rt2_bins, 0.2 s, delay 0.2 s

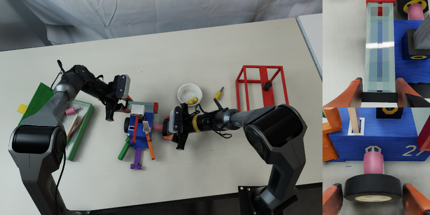R 277 -29 31, 19 73 -65, 97 -24 1, 57. L 367 100 73, -13 -55 -82, -97 23 0, 31. Camera 9 -5 867, 39 -1 -92, -12 -99 -4

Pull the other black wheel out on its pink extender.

0 127 124 128 128 128 128 213 128 128 128 128 128 128 255
